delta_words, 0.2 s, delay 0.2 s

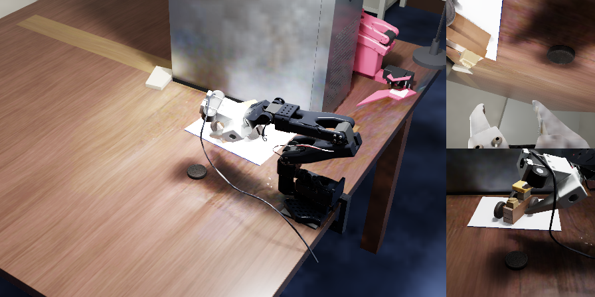R -10 735 1008, -65 60 46, -38 26 -89, 53. Camera 833, 0 62 79, 100 0 0

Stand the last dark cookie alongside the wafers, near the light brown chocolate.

R left 21 down 24 near 30 tipnear 7 ccw 2 tipleft 11 open 2
